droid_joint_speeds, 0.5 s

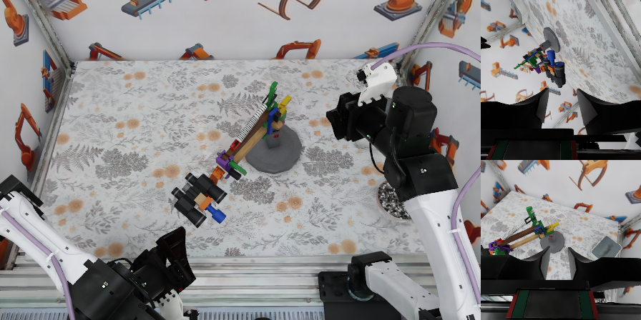R joints 11 53 65 -30 -12 -2, 298 -219 333, 88 36 -31, 38 -93 -1, 40. L joints -126 60 53 -81 -55 23, 50 129 215, 63 -50 -60, -24 60 -76, 62. Camera -177 -3 948, 50 -1 -87, 0 -100 1

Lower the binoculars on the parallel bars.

[0.00, 0.00, 0.00, 0.00, 0.00, 0.00, 0.56, 0.00, 0.00, 0.00, 0.01, 0.01, 0.02, 0.32]
